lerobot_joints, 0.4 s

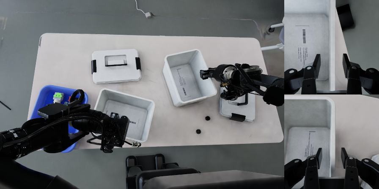R joints 78 -27 -10 72 122 -26 27, 497 -166 117, 48 14 -87, 28 -96 0, 41. L joints -85 55 31 -115 146 -17 -33, 206 233 118, -7 -25 -97, -97 24 1, 42. Camera 144 194 865, 30 -8 -95, 0 -100 8
{"right_j1.pos": 77.5, "right_j2.pos": -27.2, "right_j3.pos": -10.1, "right_j4.pos": 72.1, "right_j5.pos": 121.8, "right_j6.pos": -26.0, "right_j7.pos": 26.9, "right_grip.pos": 47, "left_j1.pos": -85.4, "left_j2.pos": 55.1, "left_j3.pos": 30.6, "left_j4.pos": -114.9, "left_j5.pos": 146.4, "left_j6.pos": -17.2, "left_j7.pos": -32.9, "left_grip.pos": 48}

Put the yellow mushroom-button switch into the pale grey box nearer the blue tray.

{"right_j1.pos": 81.9, "right_j2.pos": -33.0, "right_j3.pos": -8.8, "right_j4.pos": 81.1, "right_j5.pos": 125.3, "right_j6.pos": -28.2, "right_j7.pos": 31.6, "right_grip.pos": 48, "left_j1.pos": -92.6, "left_j2.pos": 62.4, "left_j3.pos": 29.5, "left_j4.pos": -119.2, "left_j5.pos": 143.9, "left_j6.pos": -19.5, "left_j7.pos": -39.6, "left_grip.pos": 49}
